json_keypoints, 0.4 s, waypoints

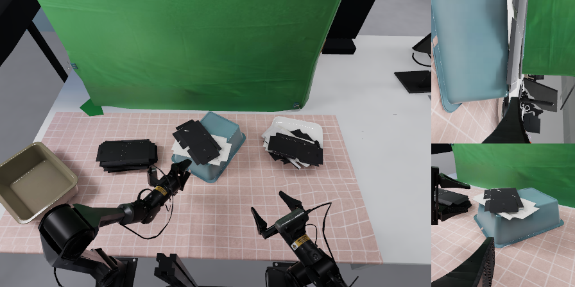R 174 -195 220, 85 50 -16, 51 -86 0, 100. L 324 74 149, 82 -51 -24, 20 -13 97, 60. Camera -101 -39 941, 56 1 -83, 2 -100 0
{"right": {"points": [71.7, -255.4, 239.3, 143.0, -143.4, 220.1, 204.2, -246.4, 220.4]}, "left": {"points": [225.3, 135.5, 178.3, 332.4, 68.8, 188.2, 316.1, 79.2, 110.4]}}

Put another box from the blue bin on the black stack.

{"right": {"points": [71.9, -255.4, 239.4, 143.2, -143.4, 220.4, 204.4, -246.3, 220.6]}, "left": {"points": [249.6, 118.4, 149.8, 356.1, 50.7, 159.9, 339.9, 61.4, 81.8]}}
